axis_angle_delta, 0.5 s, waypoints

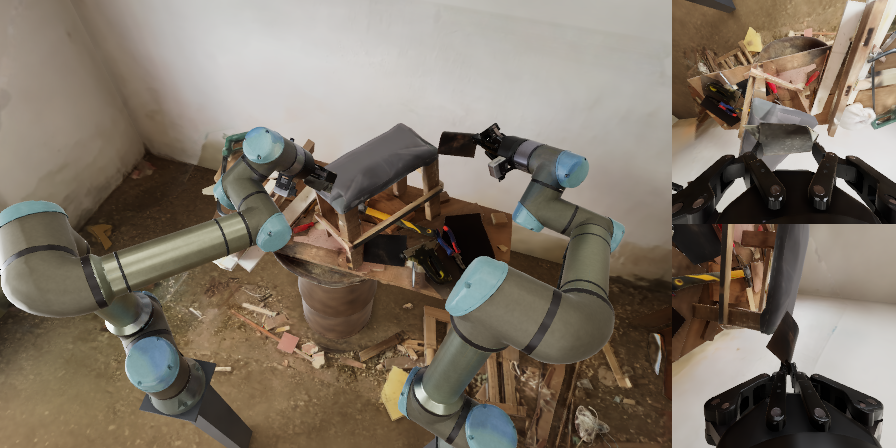R 722 -320 406, 71 56 -42, 16 46 87, 9. L 536 98 373, 53 -26 -80, 35 94 -7, 78. Camera -223 -98 1231, 57 11 -81, 19 -98 0

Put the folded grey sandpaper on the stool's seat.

right position: 0.8 14.4 -2.6; rotation: 0.35 -0.23 -0.91 17.8; gripper: 0.0
left position: 10.6 -7.9 -2.2; rotation: -0.12 0.03 -0.99 3.9; gripper: 3.8
